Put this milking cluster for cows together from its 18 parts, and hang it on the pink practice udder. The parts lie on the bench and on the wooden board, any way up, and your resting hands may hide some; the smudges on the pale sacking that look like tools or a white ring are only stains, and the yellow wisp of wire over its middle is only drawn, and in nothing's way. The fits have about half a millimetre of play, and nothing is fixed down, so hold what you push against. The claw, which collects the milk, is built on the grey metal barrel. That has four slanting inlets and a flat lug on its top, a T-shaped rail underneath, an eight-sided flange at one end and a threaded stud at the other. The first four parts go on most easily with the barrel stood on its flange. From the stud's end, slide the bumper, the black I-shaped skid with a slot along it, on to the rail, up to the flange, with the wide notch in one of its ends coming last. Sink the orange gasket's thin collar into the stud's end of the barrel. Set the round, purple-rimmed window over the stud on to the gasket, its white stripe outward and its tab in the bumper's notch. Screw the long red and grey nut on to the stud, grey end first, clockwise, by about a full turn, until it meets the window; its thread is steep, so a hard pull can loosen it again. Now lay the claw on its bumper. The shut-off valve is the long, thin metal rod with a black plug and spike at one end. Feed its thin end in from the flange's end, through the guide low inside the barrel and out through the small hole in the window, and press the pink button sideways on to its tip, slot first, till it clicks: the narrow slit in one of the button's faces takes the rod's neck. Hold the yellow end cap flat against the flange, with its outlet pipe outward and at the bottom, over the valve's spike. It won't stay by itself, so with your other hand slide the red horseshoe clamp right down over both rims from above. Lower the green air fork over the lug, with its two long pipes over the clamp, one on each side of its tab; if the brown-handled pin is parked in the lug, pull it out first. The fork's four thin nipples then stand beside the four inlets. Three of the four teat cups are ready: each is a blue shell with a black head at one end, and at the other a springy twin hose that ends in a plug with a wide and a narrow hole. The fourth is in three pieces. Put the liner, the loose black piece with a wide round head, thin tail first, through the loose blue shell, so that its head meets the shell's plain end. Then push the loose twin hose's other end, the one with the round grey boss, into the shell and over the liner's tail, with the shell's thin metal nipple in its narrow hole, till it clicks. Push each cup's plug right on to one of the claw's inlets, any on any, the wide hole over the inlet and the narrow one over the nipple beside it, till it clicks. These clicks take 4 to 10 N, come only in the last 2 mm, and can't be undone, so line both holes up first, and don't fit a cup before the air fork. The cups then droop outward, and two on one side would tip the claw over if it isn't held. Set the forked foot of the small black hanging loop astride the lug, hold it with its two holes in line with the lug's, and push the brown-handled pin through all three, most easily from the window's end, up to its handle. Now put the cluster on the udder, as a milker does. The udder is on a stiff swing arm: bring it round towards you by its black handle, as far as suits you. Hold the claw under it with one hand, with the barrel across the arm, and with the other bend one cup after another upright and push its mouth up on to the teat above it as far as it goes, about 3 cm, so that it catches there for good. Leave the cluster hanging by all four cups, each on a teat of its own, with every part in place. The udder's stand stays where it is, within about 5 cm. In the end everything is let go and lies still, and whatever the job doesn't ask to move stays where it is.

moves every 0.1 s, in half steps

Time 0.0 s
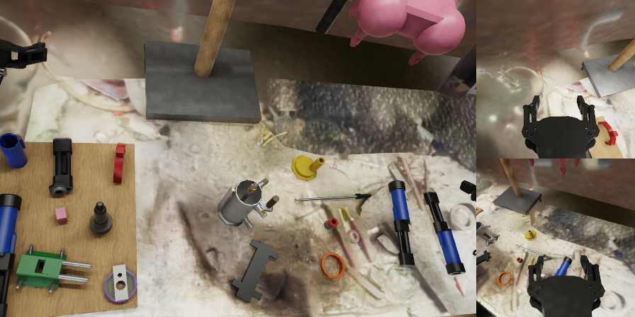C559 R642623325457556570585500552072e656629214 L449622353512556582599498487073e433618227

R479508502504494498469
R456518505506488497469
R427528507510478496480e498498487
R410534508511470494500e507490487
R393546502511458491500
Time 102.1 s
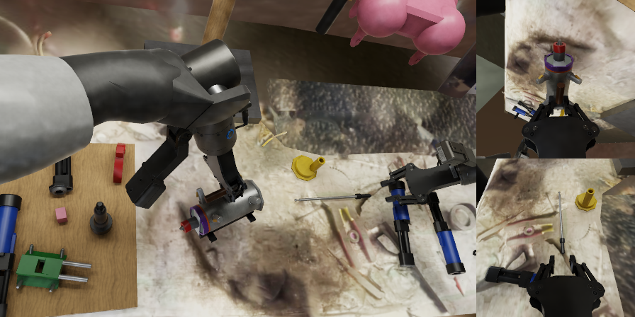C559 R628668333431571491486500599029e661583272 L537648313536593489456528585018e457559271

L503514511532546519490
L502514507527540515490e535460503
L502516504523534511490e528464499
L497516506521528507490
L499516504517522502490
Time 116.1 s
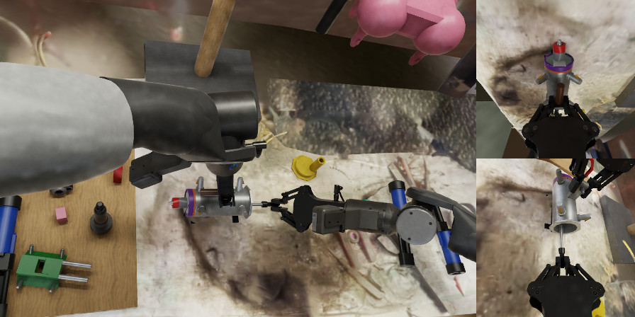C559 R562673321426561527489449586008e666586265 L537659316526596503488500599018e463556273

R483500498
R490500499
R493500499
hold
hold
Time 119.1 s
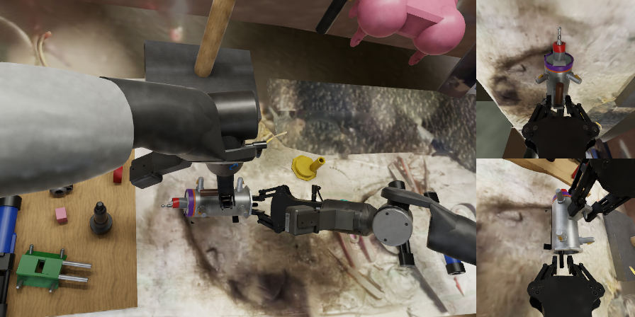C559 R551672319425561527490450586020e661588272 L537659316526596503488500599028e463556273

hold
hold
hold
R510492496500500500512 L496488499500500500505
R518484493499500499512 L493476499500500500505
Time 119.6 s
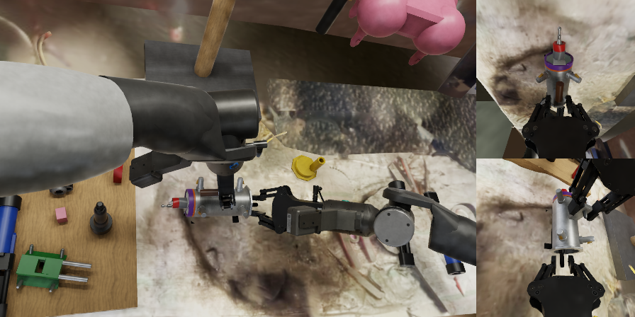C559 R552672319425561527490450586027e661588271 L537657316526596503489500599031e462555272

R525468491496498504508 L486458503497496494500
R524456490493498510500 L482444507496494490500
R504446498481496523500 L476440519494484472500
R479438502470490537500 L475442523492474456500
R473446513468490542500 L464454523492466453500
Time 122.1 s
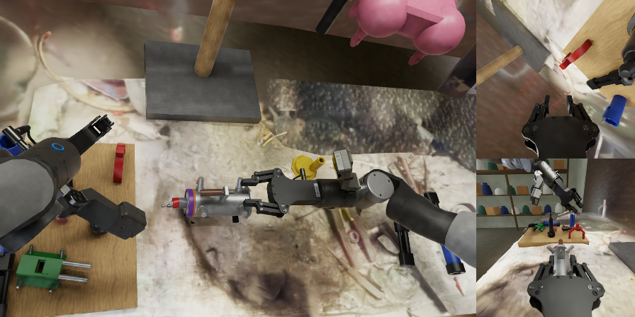C559 R542655318401501489489499599031e648606278 L479642331513569571436561452033e421575224

L466520484474454492500e505506527
L471524478471454489500
L474522478471454489500
L478520474469456489500
L482520469469456489500
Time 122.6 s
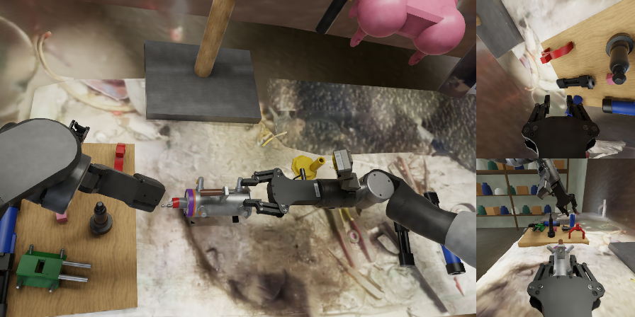C559 R542655318401500489489499599031e648606278 L471648324493586550471546416033e423575232

L485518466469458489500
L489520462466458487500
L491520458466458484500
L495522453466460484500
L498522453467466485500
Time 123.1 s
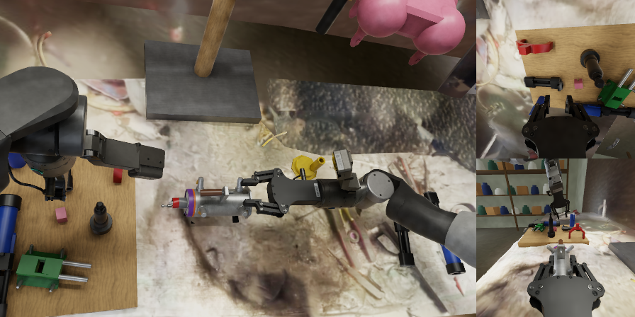C559 R542655318401500489489499599031e648606278 L469653313492598520507521402033e426574238

L501520459471472486500
L501518465479478488500e503486506
L502518466484482490500e503482503
L495512479490488496500
L498508487493494499500
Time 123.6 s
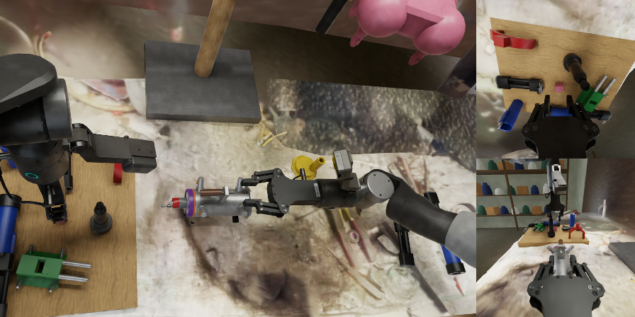C559 R542655318401500489489499599031e648606278 L470657304500600501526501404033e426572240

L498506493
L501504496
L500502497
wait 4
R493500499
R484500499
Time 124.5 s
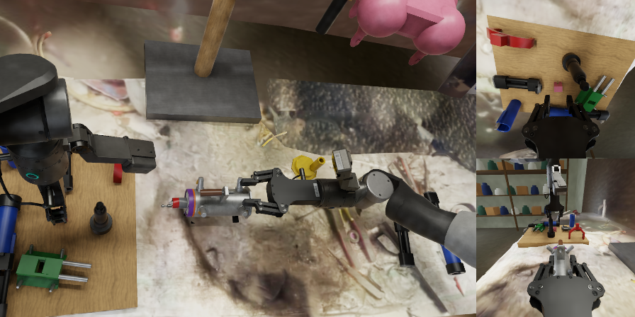C559 R542655318401500489489499599031e648606278 L470658304500600500527500404033e427572240

R473498496
R466500492
R466500492
R469500492497500500500
R474500495
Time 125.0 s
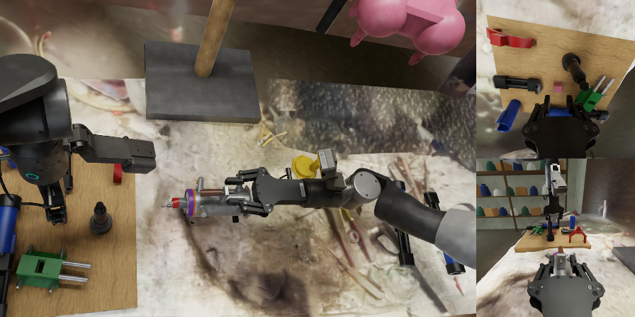C559 R534655318401500490490500599031e645607280 L470658304500600500527500404033e427572240

R479502493
R487502496
R493502496
R497502497
R497502497
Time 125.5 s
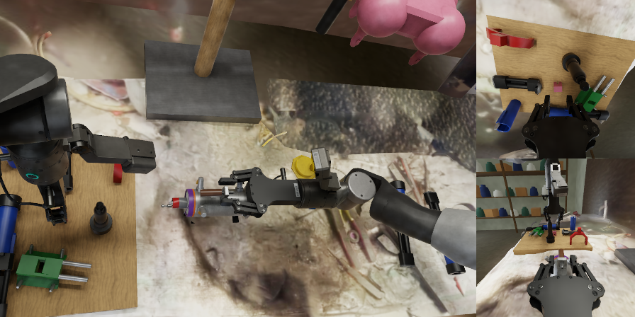C559 R532655317401500490490500599031e643608281 L470658304500600500527500404033e427572240

hold
hold
hold
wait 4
R500500500500500500468
R500500500500500500468
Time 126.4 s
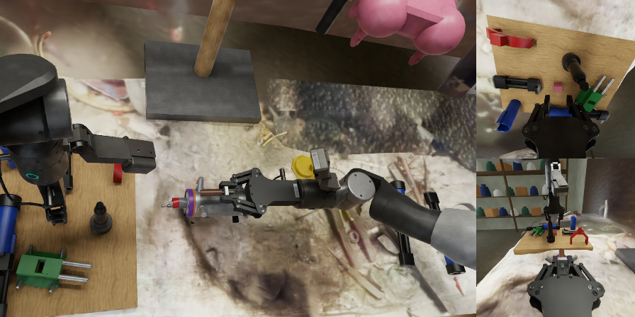C559 R532655317401500489489500599019e643608281 L470658304500600500527500404033e427572240

R500500500500500500481
R500500500500500500483
R500500500500500500482
R500500500500500500482
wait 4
L499510499500498500500
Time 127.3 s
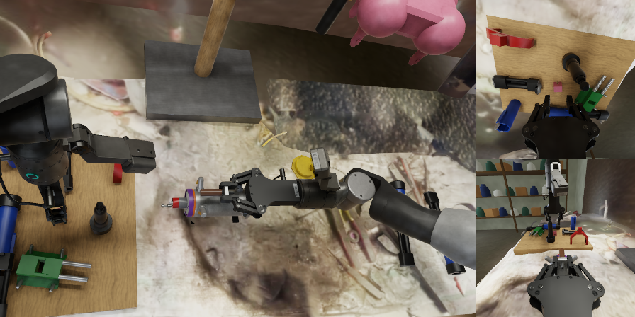C559 R532655317401500489489500599018e643608281 L470658304500600500527500404033e426572240

L497518497
L494526497500494500500
L494532497500492500500
L494534497500494500500e502500504
L497532497e503498506
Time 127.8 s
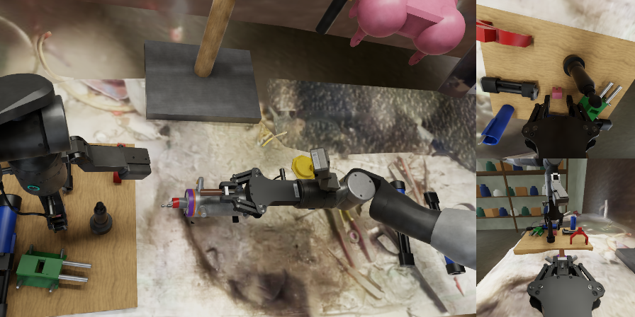C559 R532655317401500489489500599018e643608281 L469665303501600500532500405033e426574240

L496524502
L499520501
L500514500
L501510501
L501504501
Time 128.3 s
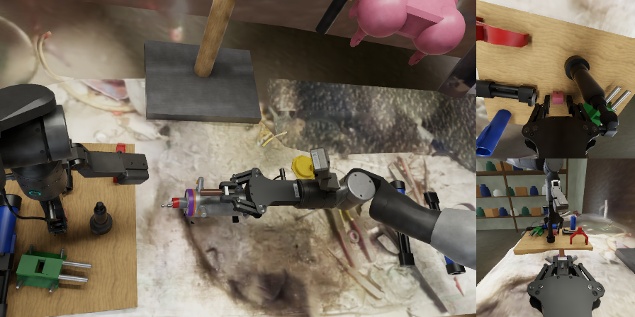C559 R532655317401500489489500599018e643608281 L469669303500600500532500405033e427575241

hold
hold
hold
L501498501501500501468
L501500501501500501468
L501500501501500499480
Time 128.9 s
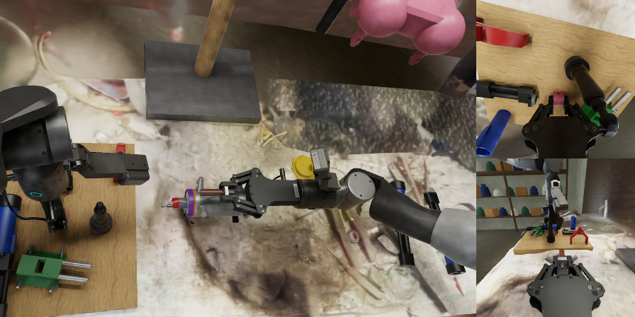C559 R532655317401500489489500599018e643608281 L469669303500600500532500405019e427575241

L500500503501500499483
L499498501500500500483
L500498500500500500483
hold
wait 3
L499488501
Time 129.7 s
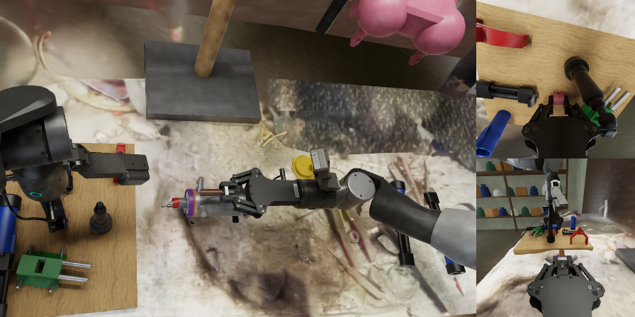C559 R532655317401500489489500599018e643608281 L469669303500600500531500405019e427575241

L499478501
L499466501
L499458501
L513430507501502501490
L529408511500506500490
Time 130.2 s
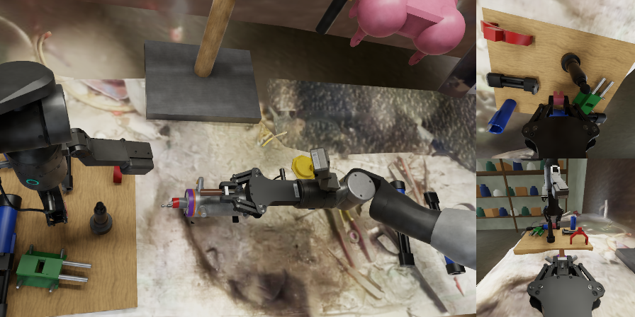C559 R532655317401500489489500599018e643608281 L471657302501600499531499405019e427570241

L560400521501512499490e528434529
L577402529503514500490e539426543
L594442532503516503490
L607482533503518500490
L605540526499518499490
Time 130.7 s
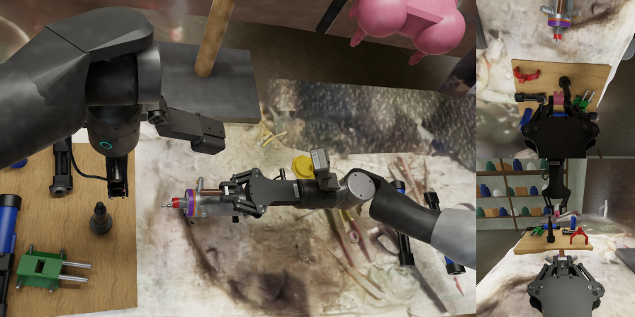C559 R532655317401500489489500599018e643608281 L493643310501600501518500402019e437560254

L592578522499514499490e561522578
L570592511497508500490e552530564
L550586509499506504490
L534572505
L528558499497504500490
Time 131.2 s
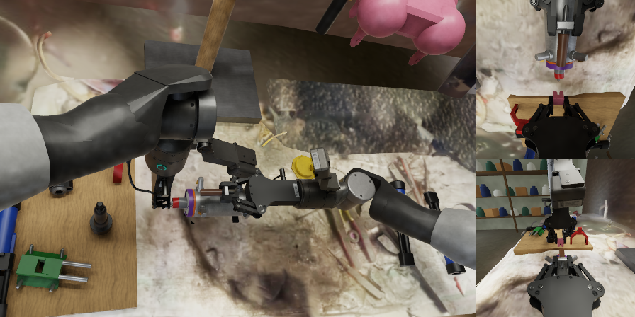C559 R532655317401500489489500599018e643608281 L508663313501600500512500401019e448568267

L516538501
L510524501
L504510501
Le506492503
Le504490501
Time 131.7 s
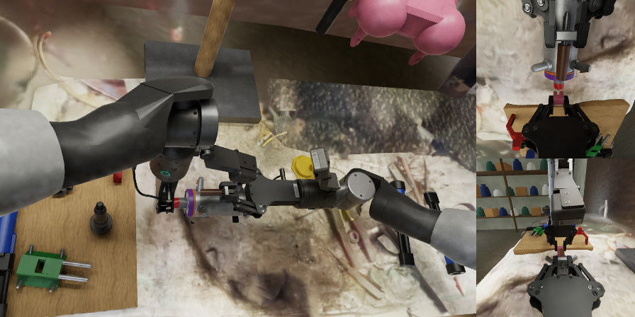C559 R532655317401500489489500599018e643608281 L509667313501600500511499401019e450570269

hold
hold
hold
L501502499501500499490
L503506497501498496490
L501510496
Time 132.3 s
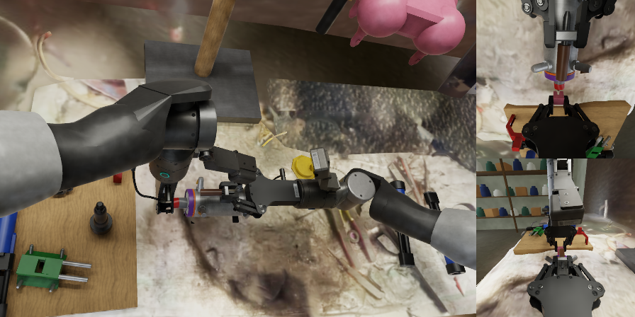C559 R532655317401500489489500599018e643608281 L510667313502600500511500401019e449570269

L501512496
L501508499
L501506499
Le503488500
Le503488500
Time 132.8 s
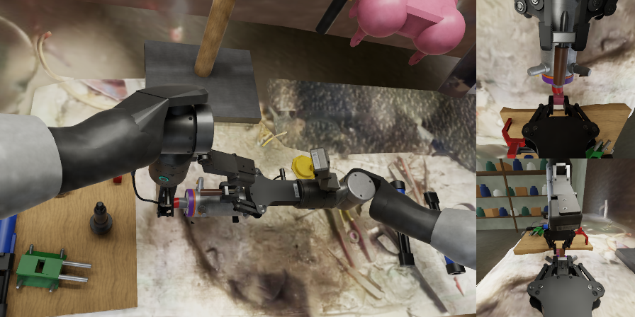C559 R532655317401500489489500599018e643608281 L510669312503600500512500401019e450571269

L497498503
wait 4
L499504501
L499508501500498503490
L497516500
L499520499
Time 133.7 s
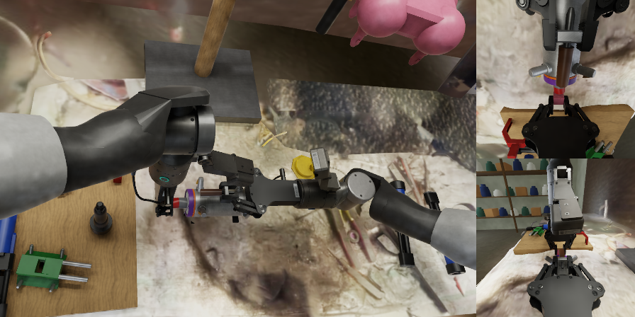C559 R532655317401500489489500599018e643608281 L510671313502600500513500401019e450571270

L499518499
L500516500e507494504
L500512500e509490505
L499506501
L499504499
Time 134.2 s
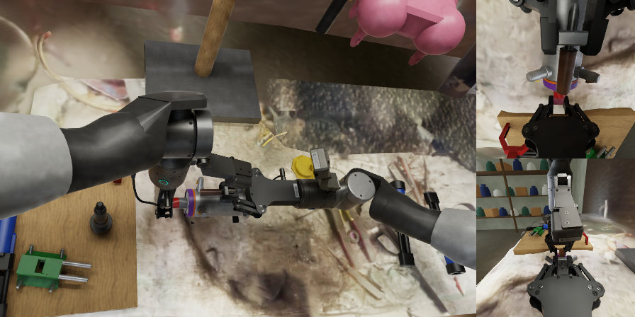C559 R531655317401500489489500599018e643608281 L510673313502600500513500401019e452570270

L499504499
L499504499
L499504499
L499504499
L499504499
L499504499
L499504499
L499504499
L499504499
L499504499
L499504499
L499504499
L499502499500500500514
L500502500500500500512
L500502500500500500510
hold
